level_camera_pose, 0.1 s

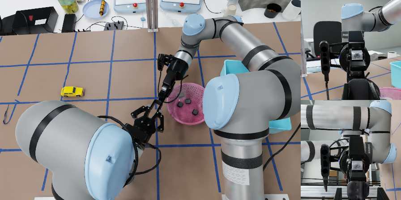R 13 620 297, -48 0 -88, 0 100 0, 46. L -3 618 267, 48 0 88, 88 0 -48, 25. Camera 806, -4 91 42, 100 5 0
R503655324452500412500600500046 L499655317548500588588500452025

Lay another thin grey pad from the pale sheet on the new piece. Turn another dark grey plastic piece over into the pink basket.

R503655324452501412500600500046 L500655317548500588588500452000
